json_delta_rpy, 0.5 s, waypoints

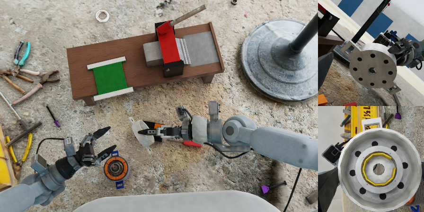R 320 42 216, 9 95 -29, 16 -30 -94, 86. L 308 137 249, 48 -85 20, -71 -25 65, 101. Camera 104 7 1197, 29 -2 -96, -5 -100 0

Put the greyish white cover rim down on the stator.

{"right": {"position": {"x": 22.5, "y": 14.5, "z": 32.8}, "rotation": {"roll": 9.7, "pitch": 8.2, "yaw": -3.4}, "grip": 0.45}, "left": {"position": {"x": 20.2, "y": -23.1, "z": 10.0}, "rotation": {"roll": -0.2, "pitch": -0.6, "yaw": 0.5}, "grip": 1.00}}
